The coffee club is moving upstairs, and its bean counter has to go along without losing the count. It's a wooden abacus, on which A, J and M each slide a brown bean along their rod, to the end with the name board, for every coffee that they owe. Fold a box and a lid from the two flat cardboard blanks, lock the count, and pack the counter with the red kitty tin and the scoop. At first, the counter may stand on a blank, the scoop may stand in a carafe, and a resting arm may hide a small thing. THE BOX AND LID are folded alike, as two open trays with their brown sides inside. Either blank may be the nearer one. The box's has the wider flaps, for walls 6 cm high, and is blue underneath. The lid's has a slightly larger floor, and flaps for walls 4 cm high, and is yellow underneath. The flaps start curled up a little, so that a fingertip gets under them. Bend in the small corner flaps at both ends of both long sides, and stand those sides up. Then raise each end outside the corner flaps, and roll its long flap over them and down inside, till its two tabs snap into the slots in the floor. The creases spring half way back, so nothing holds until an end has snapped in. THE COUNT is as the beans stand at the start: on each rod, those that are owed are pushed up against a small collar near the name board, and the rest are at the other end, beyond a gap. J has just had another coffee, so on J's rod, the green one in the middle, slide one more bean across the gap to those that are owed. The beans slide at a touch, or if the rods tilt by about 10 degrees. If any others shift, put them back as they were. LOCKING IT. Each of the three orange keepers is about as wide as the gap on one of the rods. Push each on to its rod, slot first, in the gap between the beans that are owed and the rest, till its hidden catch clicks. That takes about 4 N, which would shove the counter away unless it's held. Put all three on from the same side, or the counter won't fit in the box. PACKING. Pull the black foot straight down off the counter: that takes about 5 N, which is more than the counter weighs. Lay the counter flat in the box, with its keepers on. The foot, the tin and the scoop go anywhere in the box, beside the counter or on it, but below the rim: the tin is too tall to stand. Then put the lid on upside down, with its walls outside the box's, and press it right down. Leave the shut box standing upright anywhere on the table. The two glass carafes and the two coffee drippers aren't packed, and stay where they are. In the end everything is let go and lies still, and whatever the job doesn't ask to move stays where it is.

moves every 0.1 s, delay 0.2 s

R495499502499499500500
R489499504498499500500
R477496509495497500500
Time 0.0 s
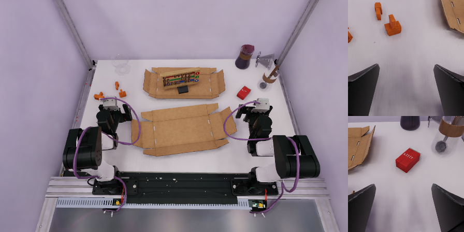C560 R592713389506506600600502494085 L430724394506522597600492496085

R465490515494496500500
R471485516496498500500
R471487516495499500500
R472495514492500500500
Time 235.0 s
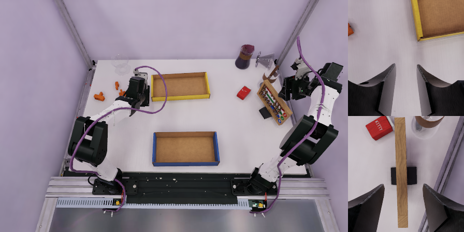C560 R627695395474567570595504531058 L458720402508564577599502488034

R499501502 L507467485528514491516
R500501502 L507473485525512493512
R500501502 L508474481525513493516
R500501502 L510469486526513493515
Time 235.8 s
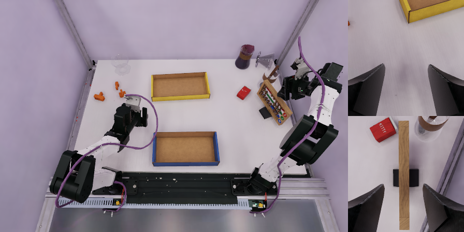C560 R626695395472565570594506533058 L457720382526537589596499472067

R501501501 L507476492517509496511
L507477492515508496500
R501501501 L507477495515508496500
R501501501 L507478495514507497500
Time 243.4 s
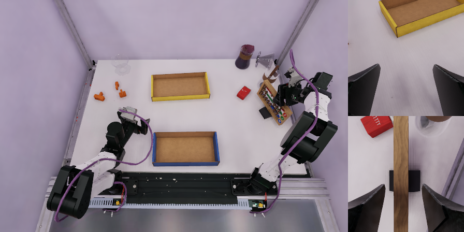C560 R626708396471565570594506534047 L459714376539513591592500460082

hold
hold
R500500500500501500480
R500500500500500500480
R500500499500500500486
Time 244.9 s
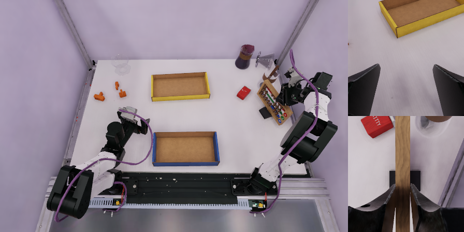C560 R626708396471565570594506534020 L459714376539513591592500460082

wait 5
R501498500
R501497500
R501493499
R501490499
R496476499500499500490
R492463499
R487450500500498500490
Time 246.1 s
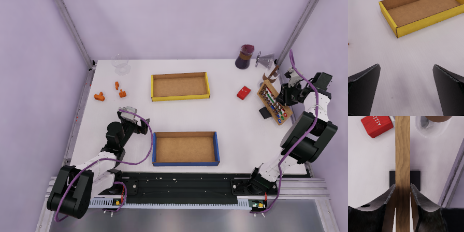C560 R625708396471565570594505534020 L459714376539513591592500460082

R485439502502498500490
R479438503505497499490
R473442501505496499490
R463453497504494500490
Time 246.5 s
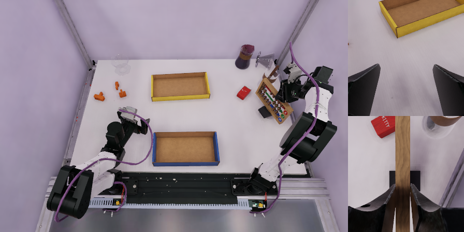C560 R621700396469568566593507536020 L459714376539513591592500460082

R456460497504493500490
R465466498505494500490
R464470499506494500490
R464475498506494500490
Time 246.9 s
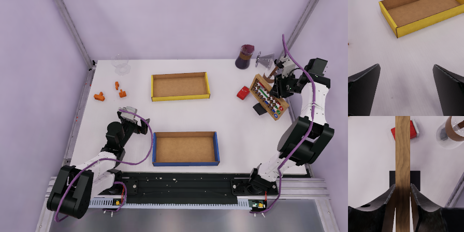C560 R608694396463569562589508545020 L459714376539513591592500460082

R465479499505495500490
R459480499505494501490
R459480501506494501490
R464480501506495501490
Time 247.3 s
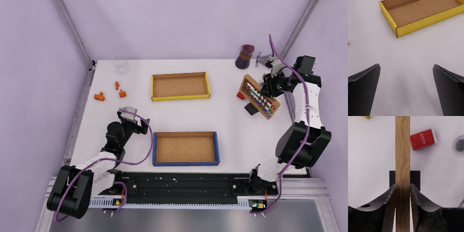C560 R596692395458569559585508552020 L459714376539513591592500460082

R462479502507494501490
R461477504508494501490
R464477505508495501490
R462478505508495501490
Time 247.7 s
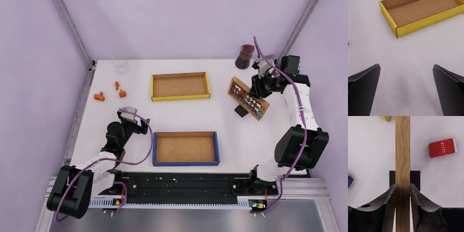C560 R585693393453570554581510558020 L459714376539513591592500460082

R461478506508495501490
R465478506509496501490
R462477506509495502490
R461477507509495502490
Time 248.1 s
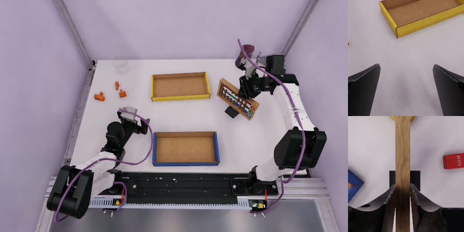C560 R569693392448571548574509566020 L459714376539513591592500460082

R464476508509496502490
R460476508509495503490
R459477510508495503490
R463477512508495503490
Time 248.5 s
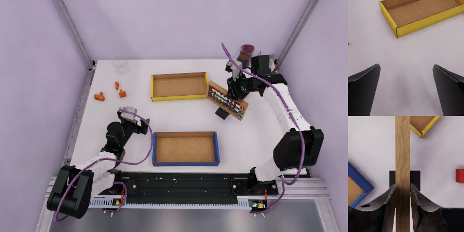C560 R557693390445571544569509572020 L459714376539513591592500460082

R459477514508495504490
R458477517508495504490
R461476518509496504490
R458475518509496505490
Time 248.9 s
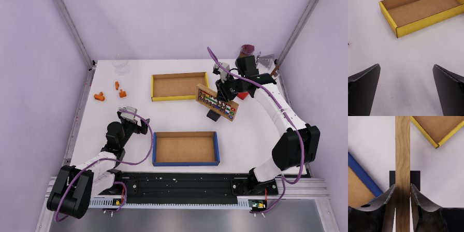C560 R545694388442572538562509578020 L459714376539513591592500460082

R456475518509496505490
R461475519509498505490
R457476519509498505490
R456477520508499506490
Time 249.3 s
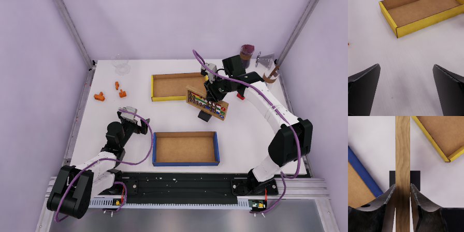C560 R532694388439572534556509583020 L459714376539513591592500460082

R463476520508500506490
R459476521508500506490
R457476520508500506490
R462474521509501506490
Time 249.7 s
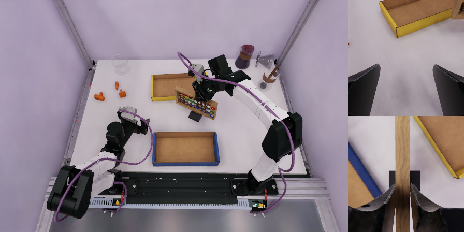C560 R523695389438572531553509585020 L459714376539513591592500460082

R457476519508500507490
R456477519508500507490
R462475520508501507490
R457476519508500507490
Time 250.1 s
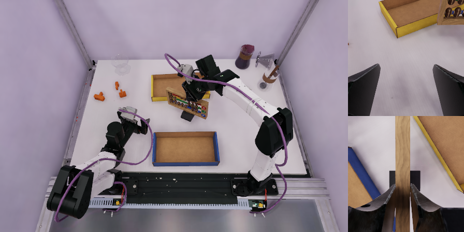C560 R511696390438572530550508586020 L459714376539513591592500460082

R455476518507499507490
R462474519507500507490
R458477516506499507490
R458480513505499506490
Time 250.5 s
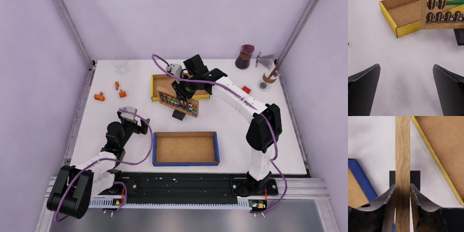C560 R499696392436571529546506588020 L459714376539513591592500460082

R464479513505500506490
R459480513505499506490
R459481511504499505490
R465478513505500506490
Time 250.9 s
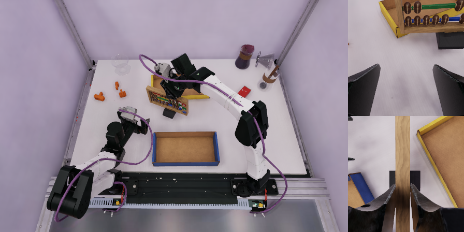C560 R488697393435571527543506590020 L459714376539513591592500460082

R463482511505500506490
R465487508503499505490
R466492512503500505490
R469498513504501506490
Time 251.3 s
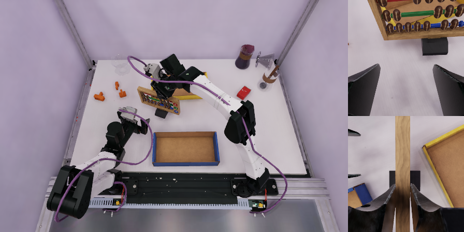C560 R478698394434571525541506591020 L459714376539513591592500460082

R481505510503502505490
R488503511503502505490
R489498513505502506490
R488495515506502507490
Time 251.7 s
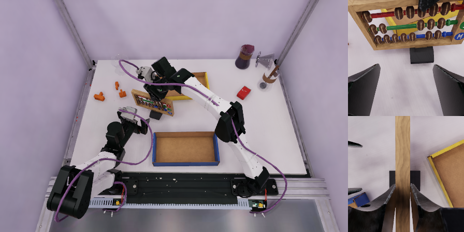C560 R472705394434572523539507592020 L459714376539513591592500460082

R488494516506502508490
R488492515506502508490
R488489515506502508490
R489491513505502507490
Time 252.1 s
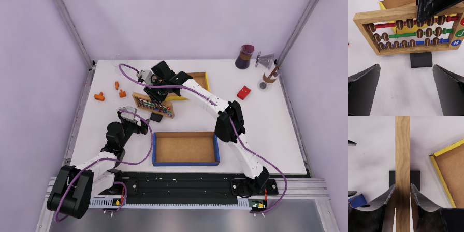C560 R471709395435572523539507592020 L459714376539513591592500460082

R491494512504502506490
R492496511504502505490
R493497510504502505490
R494498509503502504490
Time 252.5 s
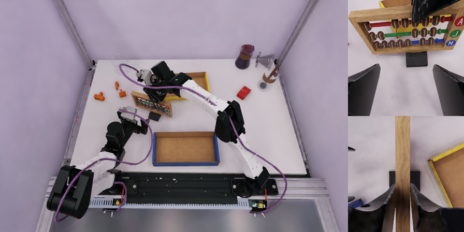C560 R469709396433570525540506592020 L459714376539513591592500460082

R495498508503502503490
R496498508502502503490
R496498508502501503490
R497498508502502502490
